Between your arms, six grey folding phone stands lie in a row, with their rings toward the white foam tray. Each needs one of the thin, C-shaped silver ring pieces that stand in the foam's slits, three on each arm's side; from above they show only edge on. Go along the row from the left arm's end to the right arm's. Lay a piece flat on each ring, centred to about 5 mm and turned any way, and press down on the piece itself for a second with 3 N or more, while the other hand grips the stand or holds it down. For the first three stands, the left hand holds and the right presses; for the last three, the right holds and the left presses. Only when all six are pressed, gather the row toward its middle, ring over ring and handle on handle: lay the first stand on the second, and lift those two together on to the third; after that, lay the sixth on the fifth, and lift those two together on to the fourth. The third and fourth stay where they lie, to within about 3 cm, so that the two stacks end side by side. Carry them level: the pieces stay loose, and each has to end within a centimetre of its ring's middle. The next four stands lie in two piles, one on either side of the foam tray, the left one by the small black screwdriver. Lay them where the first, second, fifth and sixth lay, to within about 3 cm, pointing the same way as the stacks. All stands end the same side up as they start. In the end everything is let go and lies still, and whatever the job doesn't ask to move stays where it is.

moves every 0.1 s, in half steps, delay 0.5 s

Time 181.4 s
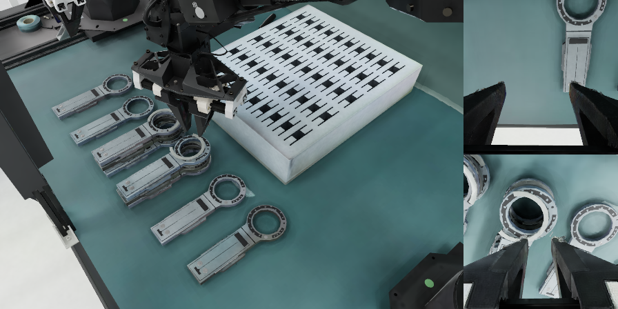C550 R485610355497600506589505455016 L425599406502600501563499423049

hold
hold
hold
hold
hold
hold
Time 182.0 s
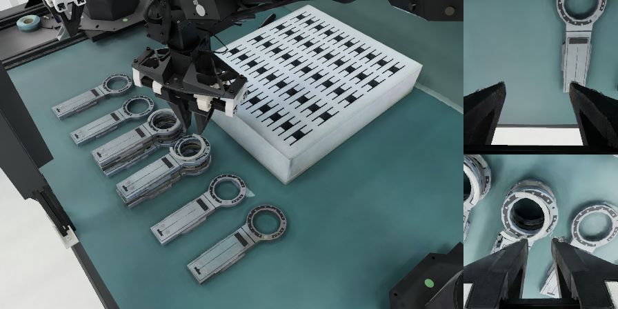C550 R485609355497600507589506455016 L425599406502600501563499423049

R501508498
R504518498
R508536493
R513550490
R513552490
R512548491
R512540491
R511536493495500496500
R509530492494500495500
R511528493494500495500
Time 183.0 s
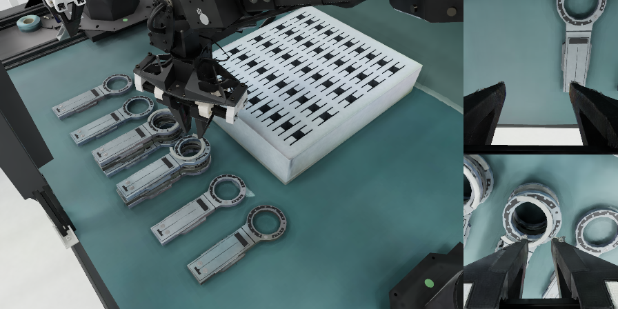C550 R484612355494599508589509455016 L425599406502600501563499423049

R512526491495500493500
R512524494495500493500
R511526493495500493500
R509520495
R507512498
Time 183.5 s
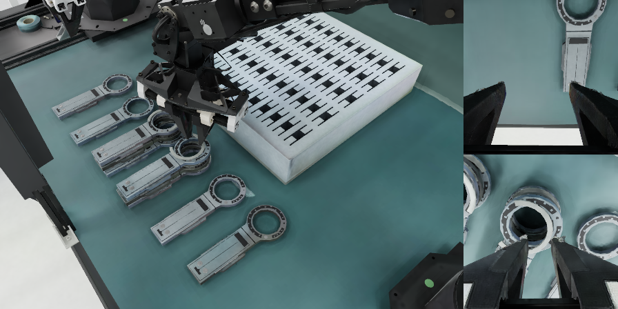C550 R484615355493599509589510455016 L425599407502600501563499423049

R504506498
R501504498
hold
hold
hold
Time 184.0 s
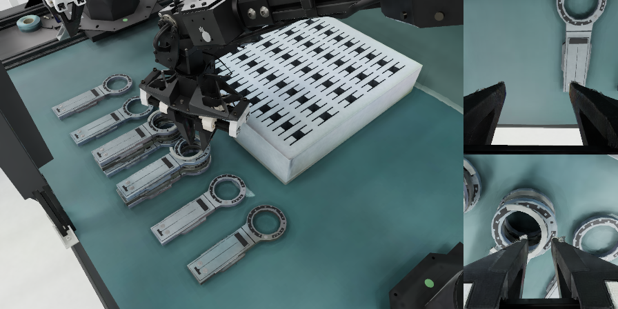C550 R486617354495600507589507455016 L425599406502600501563499423049

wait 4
R500502500
R503508500
R503512500
R503516500
R502514501
R500510500
R501508498
R501504498
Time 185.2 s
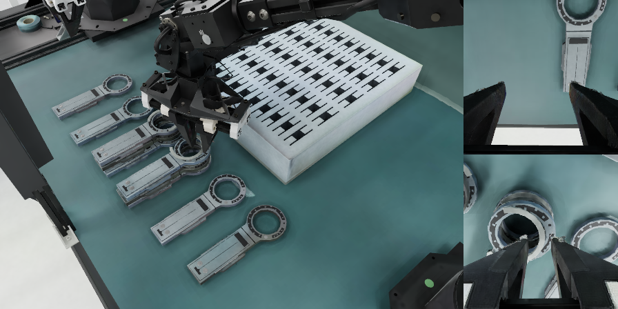C550 R486619354496600507589507455016 L425599406502600501563499423049

R501504498
hold
R501504498
hold
hold
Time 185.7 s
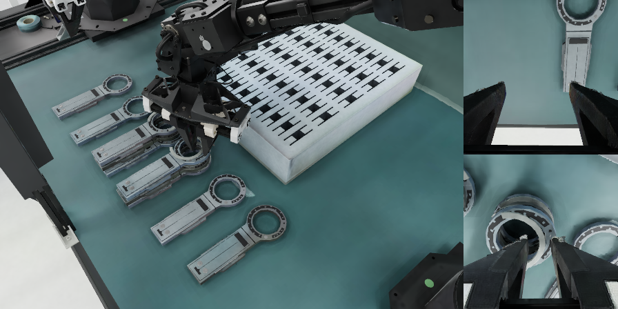C550 R486621354496600507589507455016 L425599406502600501563499423049

hold
hold
R501500498500500500484
R500498500502500501484
hold
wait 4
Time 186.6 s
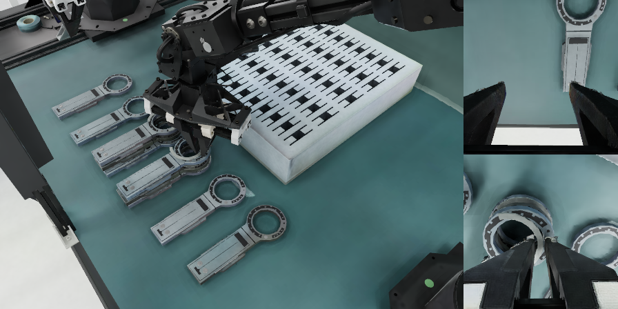C550 R486621354496600506589506455005 L425599406502600501563499423049

hold
R499496502
R499492502
R500486500
R503474500
R504462498
R506456499
R509456502
R507468501
R508478503
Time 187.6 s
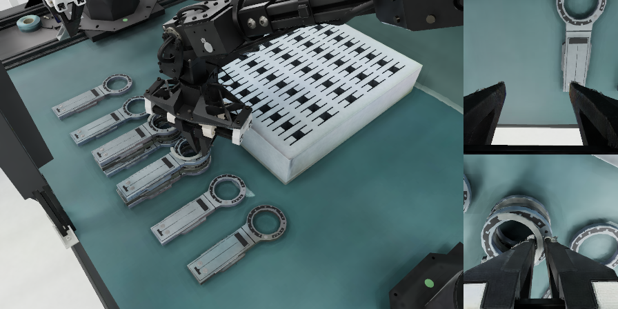C550 R487621354497600506589506455005 L425599406502600501563499423049

R503486502
R502490501
R499494502
R499496502
R499496502
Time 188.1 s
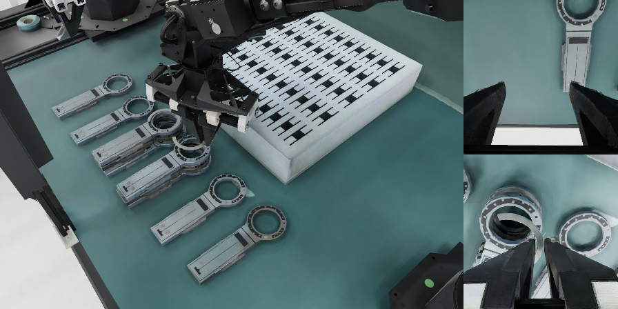C550 R489614353496600507589506455005 L425599406502600501563499423049

R499494502
R497496500
R498496503
hold
hold
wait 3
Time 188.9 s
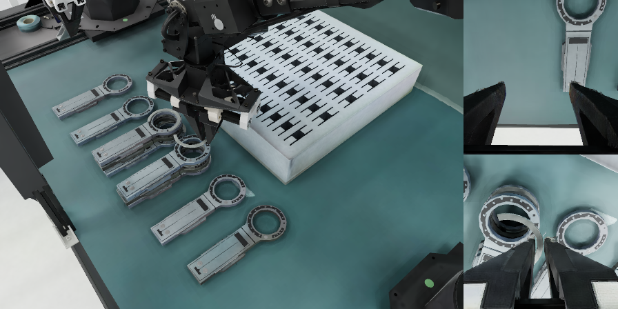C550 R489613353496600507589506455005 L425599406502600501563499423049

R496506502
R494514501
R493528502
R494542501
R500548497
R503546492
R506538492495500496496
R507530491495500496496
R507526491495500496496
R507522491497500495496
R509522492497500495496
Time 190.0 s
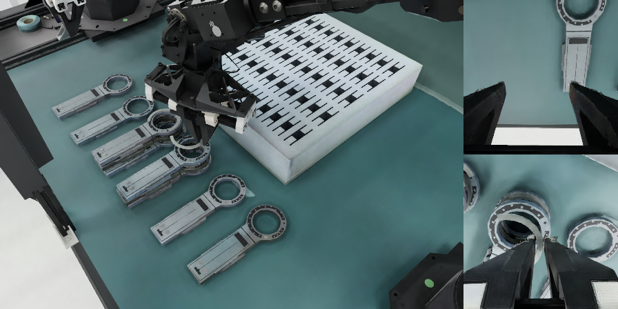C550 R487616355494599509589510455005 L425599406502600501563499423049

R508520493497500495496
R509522492497500495496
R507516495
R504510495
R501506498
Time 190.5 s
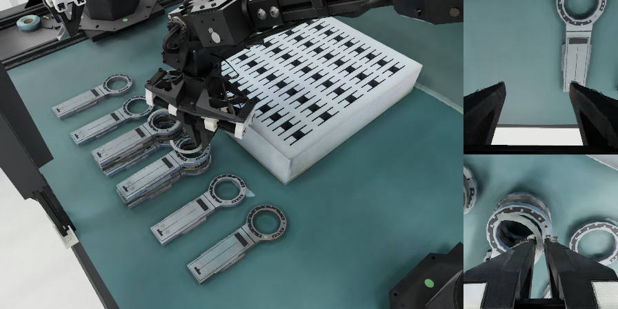C550 R487618354493599508589510455005 L425599406502600501563499423049

hold
hold
hold
hold
hold
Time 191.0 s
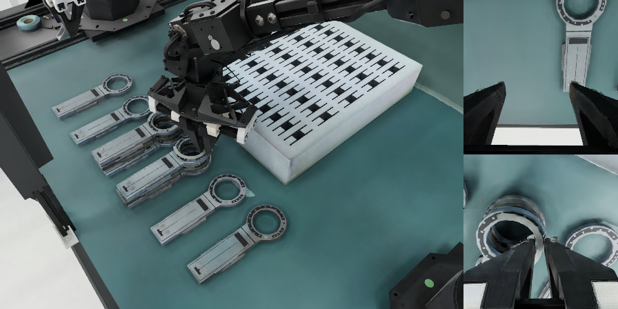C550 R488620354495600507589507455005 L425599406502600501563499423049

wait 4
R500498500500500500514
R501500498498500499512
R501500498500500500509
hold
hold
hold
R499492502
R499488502
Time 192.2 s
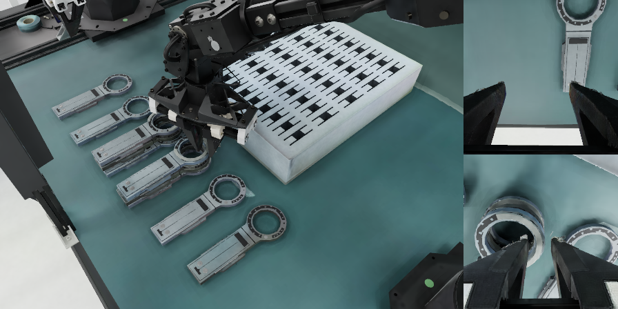C550 R488620354496600507589507455016 L425599406502600501563499423049

R502470497
R503452492
R514432473
R524424453
R537430414
R545442385
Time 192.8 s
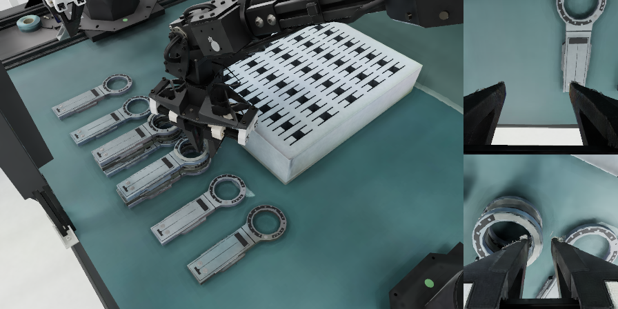C550 R489621353496600506589506455016 L425599406502600501563499423049

R552454366
R556464358
R553472371
R548478387
R535488423
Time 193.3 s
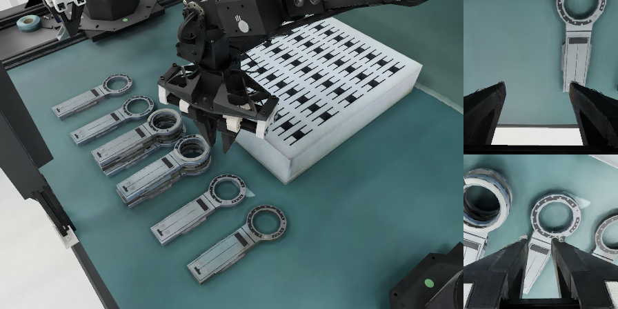C550 R495608344496600507588507453016 L425599406502600501563499423049

R522494449
R511500476
R504504488
R501504493
R499502494
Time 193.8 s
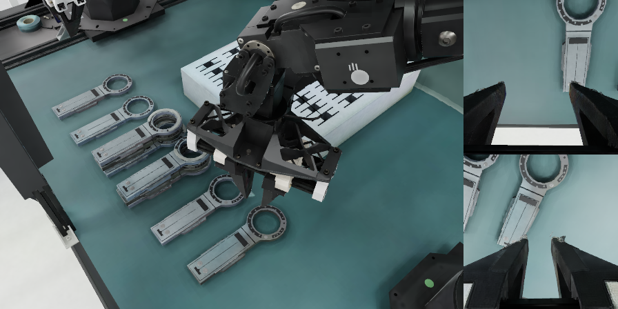C550 R506601317495600507588508454016 L425599406502600501563499423049

R501504496
R499502494
R501504496
R500502497
hold
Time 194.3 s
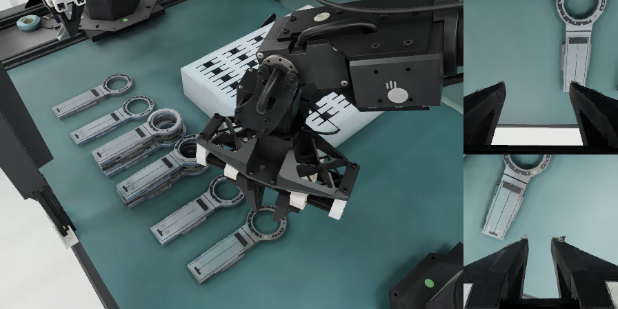C550 R508600313495600507589508454016 L425599406502600501563499423049

hold
hold
hold
hold
hold
hold
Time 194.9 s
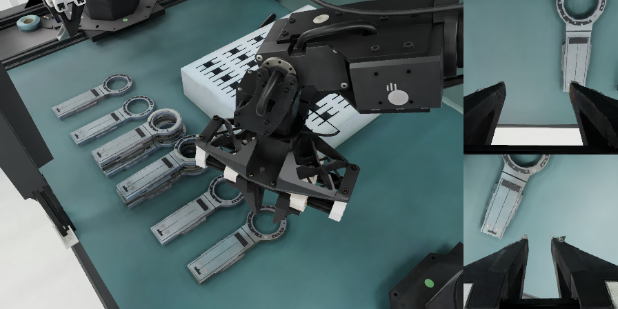C550 R508600312495600507589508455016 L425599406502600501563499423049

hold
hold
hold
hold
hold
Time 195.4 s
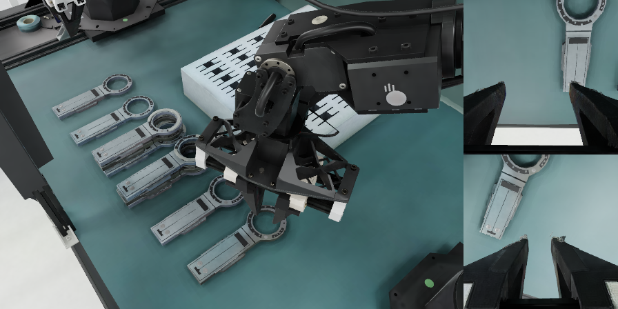C550 R508600312495600507589508455016 L425599406502600501563499423049

hold
hold
hold
hold
hold
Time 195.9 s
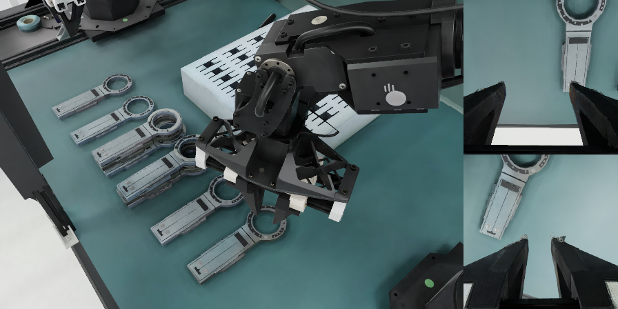C550 R508600312495600507589507455016 L425599406502600501563499423049

done
